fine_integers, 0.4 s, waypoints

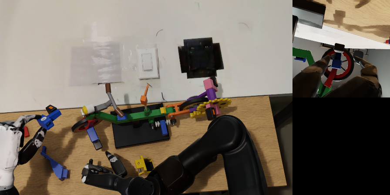R 357 121 103, 87 20 -45, -31 93 -19, 41, tips 15 83 171, 14 138 190, 6 91 124, -8 97 116, -31 110 118. L 413 228 303, 60 -76 -24, 58 22 78, 21, tips -12 98 163, -12 144 169, -3 110 116, 11 112 111, 35 114 109. Camera 139 15 1118, 35 -4 -94, -12 -99 0
35721,12078,10288,-4470,19909,18,4081,1544,8308,17077,1411,13845,18981,619,9141,12390,-849,9691,11633,-3051,11033,11831,41330,22817,30298,14384,10995,268,2087,-1163,9777,16253,-1212,14390,16895,-329,11042,11571,1091,11213,11106,3451,11363,10928

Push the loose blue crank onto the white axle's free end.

39544,12501,8587,-4683,19428,-438,4782,1536,8376,17056,1410,13833,18980,619,9142,12389,-849,9691,11632,-3051,11033,11831,41481,22908,30299,14414,10942,326,0,-1166,9772,16254,-1212,14380,16892,-329,11042,11570,1091,11213,11106,3451,11363,10928
